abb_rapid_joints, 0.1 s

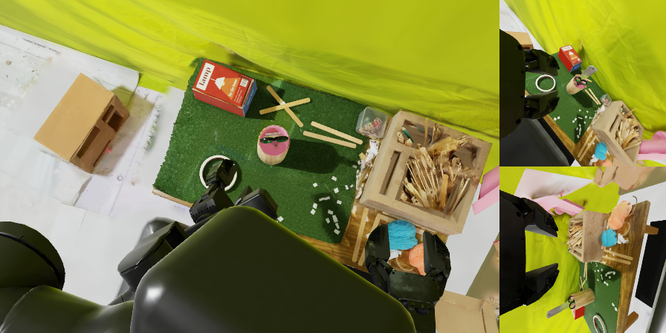R joints 48 -4 -2 -117 -179 -8 -8, 261 -218 205, 80 14 -58, -18 98 0, 67. L joints 34 10 -31 -124 -32 51 0, 245 96 176, 61 -6 -79, -51 -79 -34, 39. Camera 138 35 1212, 13 5 -99, 34 -94 0
T_ROB_R: MoveAbsJ [48.5,-4.2,-1.6,-117.4,-179.3,-8.0,-8.3], vmax, fine, tool0;
T_ROB_R: g_MoveTo 66.9;
T_ROB_L: MoveAbsJ [34.4,10.4,-30.8,-124.0,-31.5,50.9,0.0], vmax, fine, tool0;
T_ROB_L: g_MoveTo 39.2;

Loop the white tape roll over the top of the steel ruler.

T_ROB_R: g_MoveTo 67.8;
T_ROB_L: MoveAbsJ [36.5,7.3,-20.1,-119.9,-16.0,42.6,1.1], vmax, fine, tool0;
T_ROB_L: g_MoveTo 40.1;
